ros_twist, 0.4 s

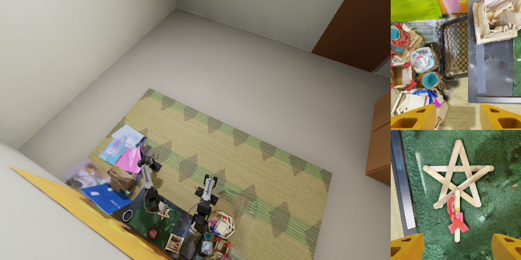R 291 18 144, 15 24 -96, 99 -10 12, 50. L 278 361 309, 48 3 -88, 2 -100 -2, 32. Camera 327 378 1814, -42 -24 -87, -49 87 0

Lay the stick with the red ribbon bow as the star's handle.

finished: true
